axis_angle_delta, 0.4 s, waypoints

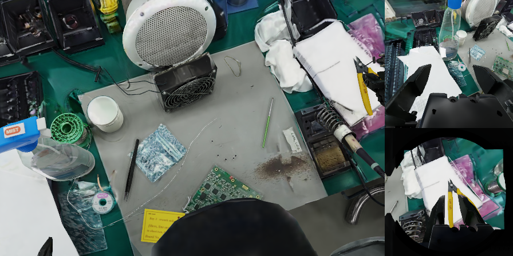R 274 -401 93, 68 -13 -72, -19 -98 0, 25. L 156 281 185, 77 -30 -57, -34 -94 4, 82. Camera 113 26 714, 25 -8 -96, -29 -96 0

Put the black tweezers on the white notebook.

right position: 5.4 13.0 -1.2; rotation: 0.68 -0.74 0.02 10.4
left position: 0.0 0.0 0.0
